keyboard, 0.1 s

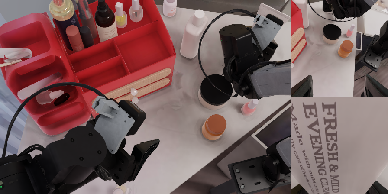R 300 766 457, 51 39 76, 83 0 -56, 54. L -9 586 146, 67 55 50, 70 -23 -68, 60. Camera 829, 0 94 35, 100 0 0

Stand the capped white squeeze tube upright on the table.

R> f1 z25
